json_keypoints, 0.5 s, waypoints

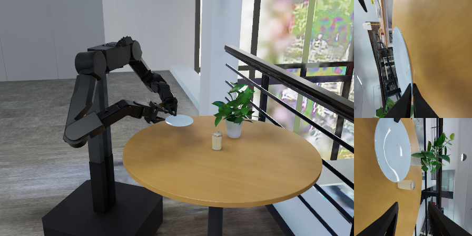R 345 -81 190, 63 70 -34, 33 15 93, 43. L 326 110 125, 59 -67 -45, -30 33 -89, 2. Camera 999 -1660 797, -33 88 -34, 94 35 0
{"right": {"points": [268.8, -164.4, 230.3, 334.3, -85.7, 160.4, 355.1, -76.0, 219.2]}, "left": {"points": [255.2, 190.4, 178.9, 322.8, 113.7, 115.1, 329.6, 106.2, 135.2]}}

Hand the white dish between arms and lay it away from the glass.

{"right": {"points": [271.4, -182.4, 213.9, 339.2, -102.2, 145.2, 371.5, -106.7, 211.1]}, "left": {"points": [211.1, 238.1, 140.2, 277.2, 165.2, 70.8, 284.0, 157.7, 88.0]}}
